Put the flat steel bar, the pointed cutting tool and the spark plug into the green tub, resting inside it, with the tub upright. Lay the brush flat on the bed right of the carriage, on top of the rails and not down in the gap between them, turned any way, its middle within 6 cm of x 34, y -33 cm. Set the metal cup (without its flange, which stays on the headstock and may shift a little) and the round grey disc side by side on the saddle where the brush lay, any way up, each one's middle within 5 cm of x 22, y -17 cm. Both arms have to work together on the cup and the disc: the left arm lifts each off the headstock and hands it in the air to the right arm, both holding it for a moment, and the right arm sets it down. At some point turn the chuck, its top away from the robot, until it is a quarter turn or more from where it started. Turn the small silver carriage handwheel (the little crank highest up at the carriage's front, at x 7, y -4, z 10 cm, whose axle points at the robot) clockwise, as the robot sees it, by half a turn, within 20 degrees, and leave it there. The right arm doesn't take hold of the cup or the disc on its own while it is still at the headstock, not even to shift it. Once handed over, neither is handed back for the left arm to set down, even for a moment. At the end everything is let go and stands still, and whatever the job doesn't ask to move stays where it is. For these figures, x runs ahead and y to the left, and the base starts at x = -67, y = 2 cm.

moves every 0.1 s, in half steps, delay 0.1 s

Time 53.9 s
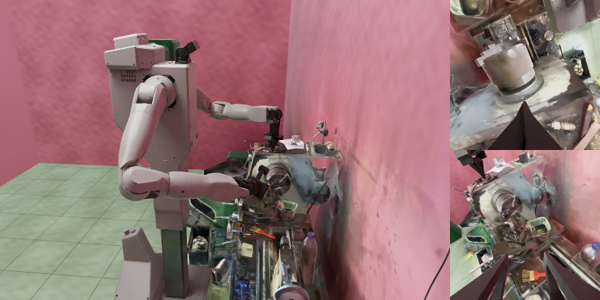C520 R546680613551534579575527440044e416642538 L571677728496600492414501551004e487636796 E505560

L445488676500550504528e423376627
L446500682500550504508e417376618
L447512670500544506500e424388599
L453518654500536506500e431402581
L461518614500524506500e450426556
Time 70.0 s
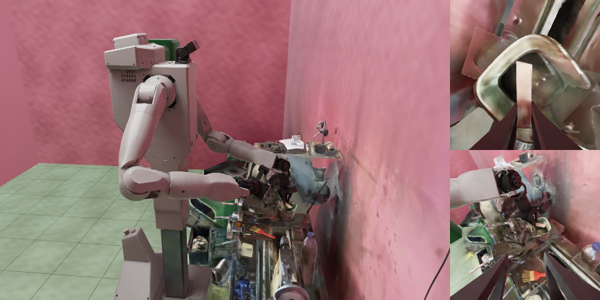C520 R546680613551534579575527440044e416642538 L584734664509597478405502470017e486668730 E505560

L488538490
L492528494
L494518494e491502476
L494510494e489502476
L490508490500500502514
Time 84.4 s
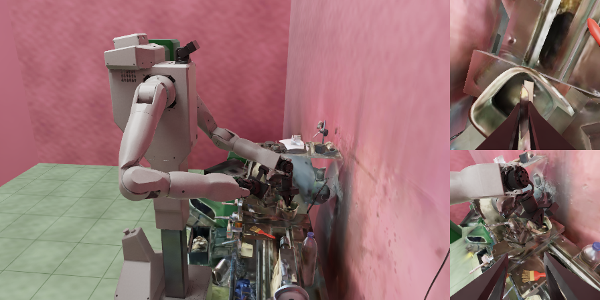C520 R546680613551534579575527440044e416642538 L586732656507597478403502475010e494663729 E505560

L488536488
L490530492
L492522494
L494514496
L496508496
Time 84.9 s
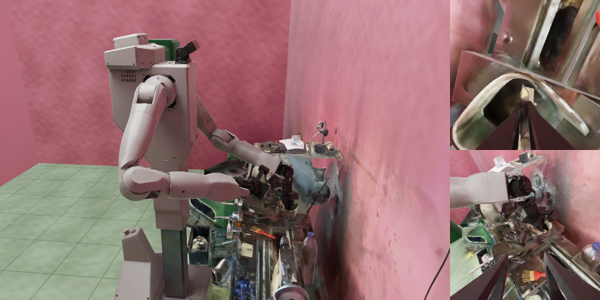C520 R546680613551534579575527440044e416642538 L585739656506597478403501477010e493664725 E505560

L496504496498500500514
L496500496498500500512e490504490
L496500496500500500510e492504490
L490504494
L488504492
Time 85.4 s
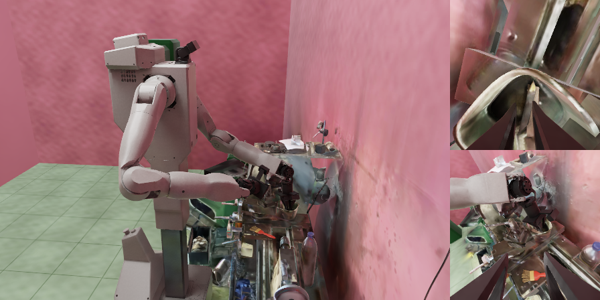C520 R546680613551534579575527440044e416642538 L586740656507597478403501476020e492664724 E505560

hold
hold
hold
hold
hold
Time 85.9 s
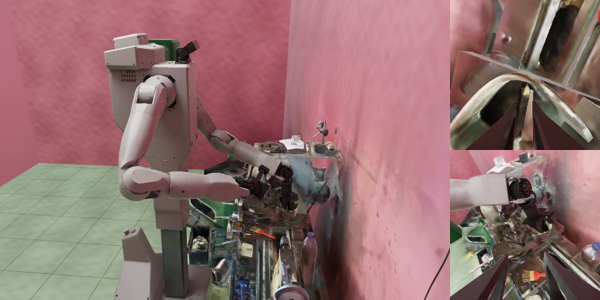C520 R546680613551534579575527440044e416642538 L585740655506597478403501477020e492664724 E505560

L500484502
L500468502
L502434510
L505412524500502500500
L508392548498508498500
L513378564498512496500e511484578
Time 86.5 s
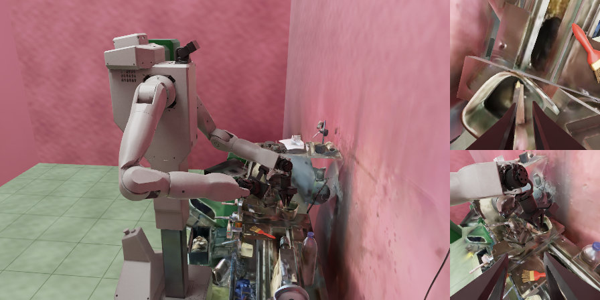C520 R546680613551534579575527440044e416642538 L582727654503597475402498479020e492664731 E505560

L511376584498518494500e510480590
L506384590496522494500
L490400598496516498500
L492406608496508496500
L483422619494492496500
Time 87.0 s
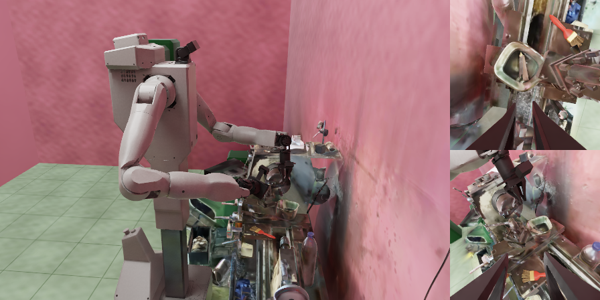C520 R546680613551534579575527440044e416642538 L582698673501596470400499494020e493659752 E505560

L471436623494480498500
L457456628496470500500
L449464626496466500500
L447464626494464500500
L449464628494462500500e398520550
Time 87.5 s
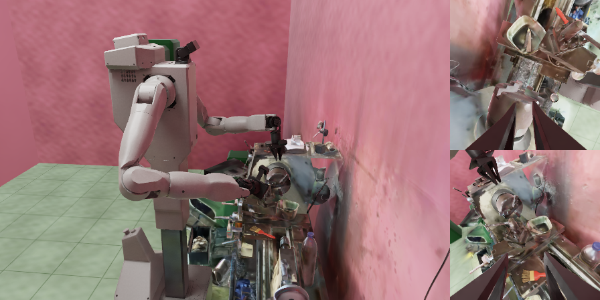C520 R546680613551534579575527440044e416642538 L575681702511593465404501472020e480659774 E505560

L451470632494456500500e379564475
L445476636492446498500e369590417
L435496637490438500512e363600379
L428512653488428500512e358594364
L436524653490432500506e377574379
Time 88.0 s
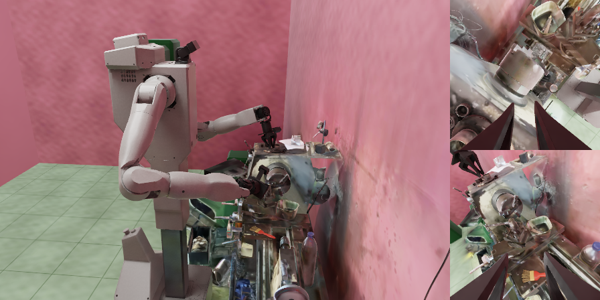C520 R546680613551534579575527440044e416642538 L570674727525591467416503446028e461668772 E505560

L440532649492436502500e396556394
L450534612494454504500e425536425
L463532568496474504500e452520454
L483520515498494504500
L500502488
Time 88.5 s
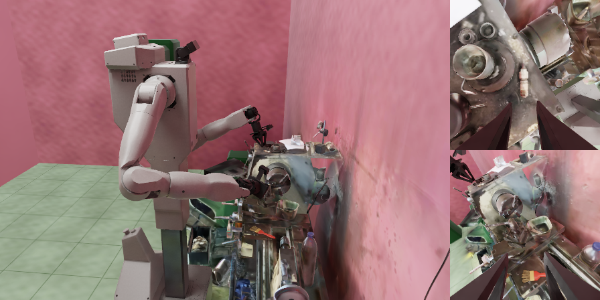C520 R546680613551534579575527440044e417642538 L561679751534590474439500421031e446677757 E505560

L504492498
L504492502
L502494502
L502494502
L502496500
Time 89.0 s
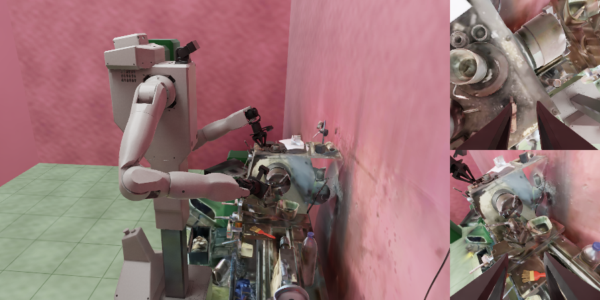C520 R546680613551534579575527440044e417642538 L561680749533590473437500422031e446677757 E505560

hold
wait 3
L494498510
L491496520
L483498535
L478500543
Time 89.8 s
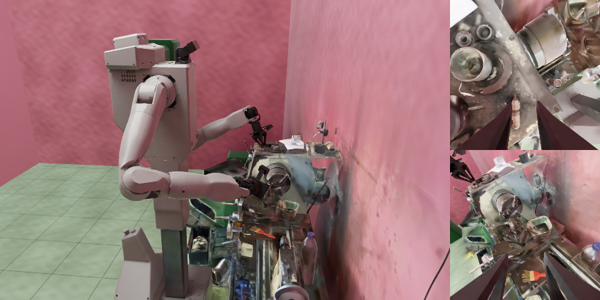C520 R546680613551534579575527440044e416642538 L561678752534590473438500422031e445677758 E505560

L478502539
L481502531
L489502514
L494500504
hold
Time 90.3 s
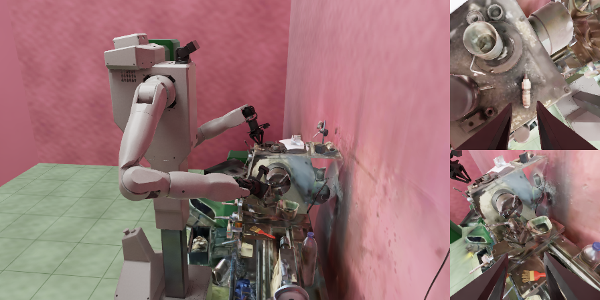C520 R546680613551534579575527440044e416642538 L557679759534590473438500422031e442676761 E505560

hold
L500502498
L502504496
L504508494500498500500
L506510494
L506510494
L506512492500498500500
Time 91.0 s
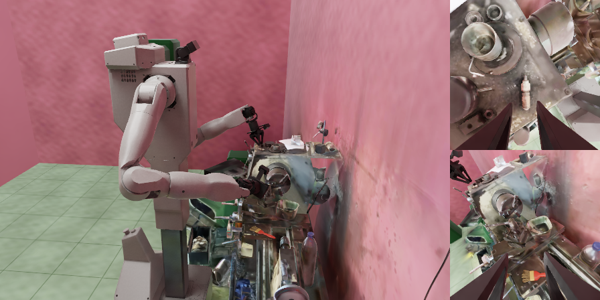C520 R546680613551534579575527440044e416642538 L558680758534590473438500422031e442677760 E505560

L508508492
L508506492500496500500
L508508492
L508510494
L508510494500496500500
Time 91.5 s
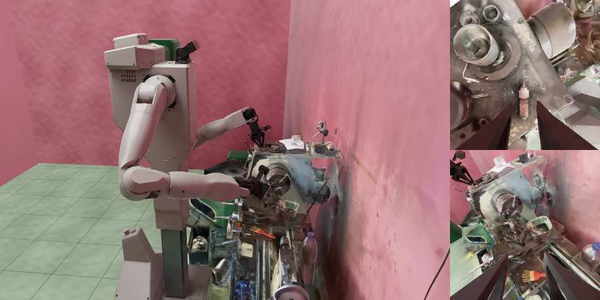C520 R546680613551534579575527440044e416642538 L559682756535590474439500421031e442677757 E505560

L506510496
L504512496
L504510496
L502510498
L502512498
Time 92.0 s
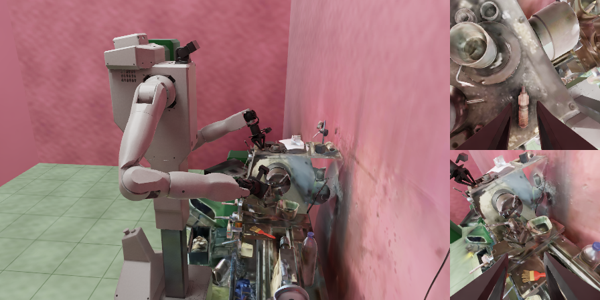C520 R546680613551534579575527440044e416642538 L560685756535590474441500420031e442678755 E505560

L502508500
L500508500e503502476
L500508500e503504474
L500512498
L500512498
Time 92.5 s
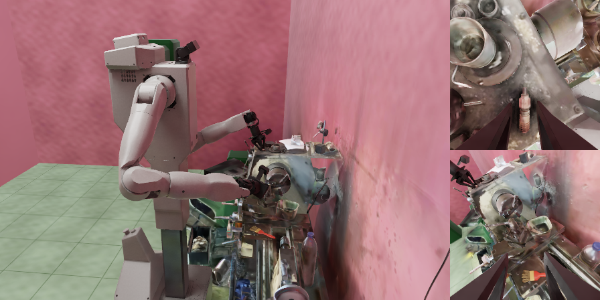C520 R546680613551534579575527440044e416642538 L560687756535590475441501420031e443679751 E505560

L500512498
L500500500
L500500500
hold
hold
L500500498500500500483
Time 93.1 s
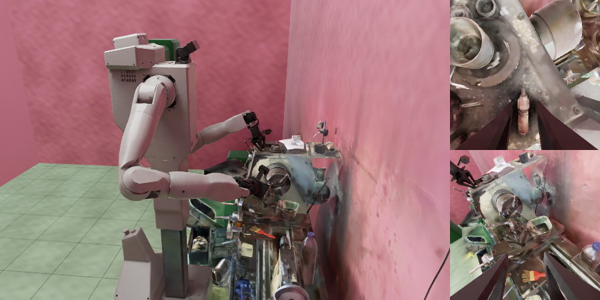C520 R546680613551534579575527440044e416642538 L560687755536590474440501420031e443679750 E505560

L500500498500500500483
L498496498500502500492
L498494498
L500494500500500500486
L500496498500500500485e504500490
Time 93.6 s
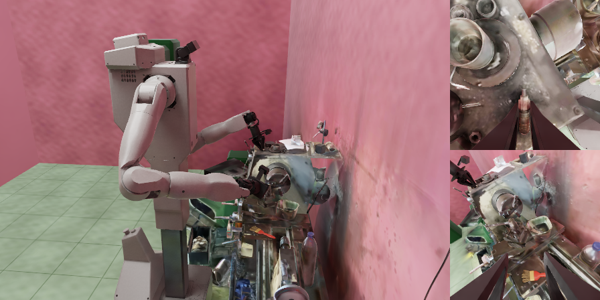C520 R546680613551534579575527440044e416642538 L560687755536590474440501420014e443679750 E505560

L500496498500500500488e504500488
L500496502500500500488
L500496500498500500488
L500484500
L500472502
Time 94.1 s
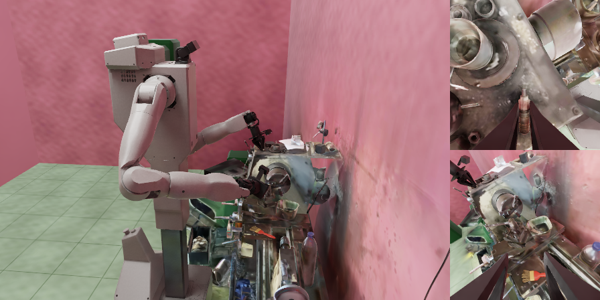C520 R546680613551534579575527440044e416642538 L560687755535590474440500420014e443679750 E505560

L502444504
L504422506
L508426508504500496490
L504444510
R500494500 L502468508
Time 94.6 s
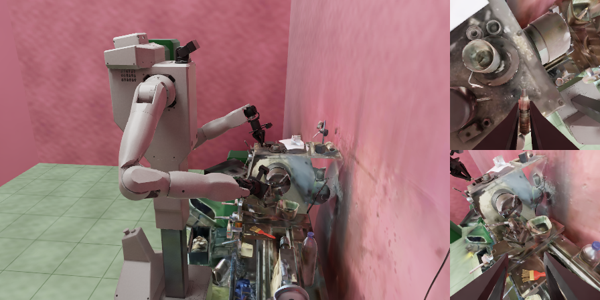C520 R546681612551535579575527439044e416641538 L560676755535590474440500420014e445676759 E505560

R500492504 L500484500
R500498504 L500492500
L500496500
L500496500
L500496500
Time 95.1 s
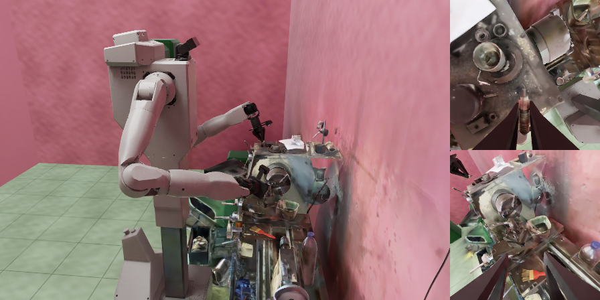C520 R546680612551535579575527439044e416639538 L561673756535590474440501420014e445673760 E505560

hold
hold
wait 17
L503498486500504500490
L507500470502508500490
L515504435504520502490
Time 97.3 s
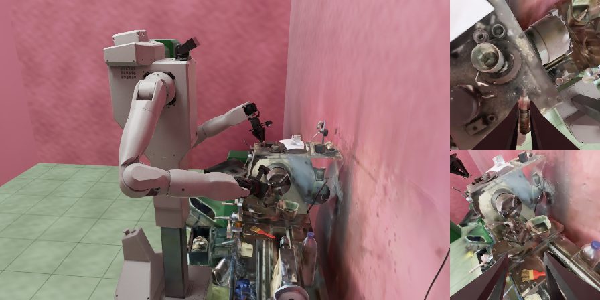C520 R546680612551535579575527439044e417639538 L560674754534590474439500421014e446673760 E505560

L524506411506530504490
L534506389508538504490
L539502384510542502490
L545504382508540502490
L547510378506538502490
